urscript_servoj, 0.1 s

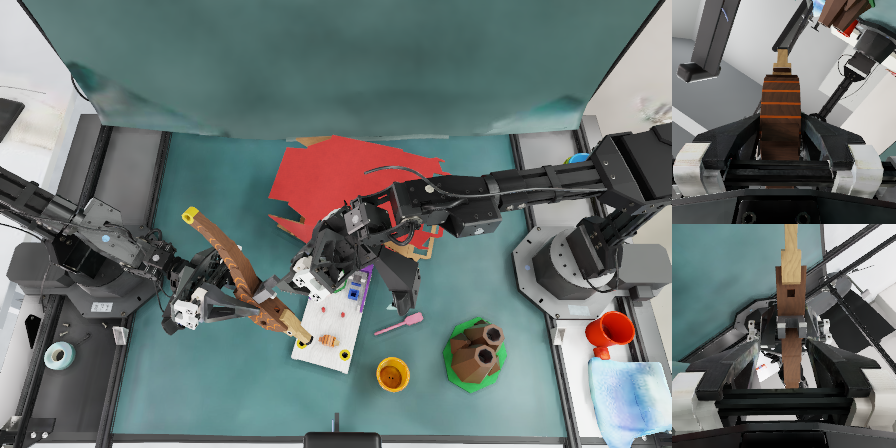R joints 10 7 -8 2 46 -143, -97 66 295, -16 69 -70, -83 28 47, 47. L joints -20 -26 66 0 -38 152, -121 129 236, -34 -94 -5, 84 -28 -47, 36. Camera -304 -1 906, 42 1 -91, 0 -100 -1
servoj([0.1739, 0.1280, -0.1466, 0.0359, 0.8052, -2.4893]) # right
rq_move(71) # right
servoj([-0.3429, -0.4494, 1.1526, 0.0012, -0.6610, 2.6564]) # left
rq_move(116) # left

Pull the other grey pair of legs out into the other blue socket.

servoj([0.1846, 0.1274, -0.1630, 0.0368, 0.8058, -2.4889]) # right
rq_move(66) # right
rq_move(255) # left
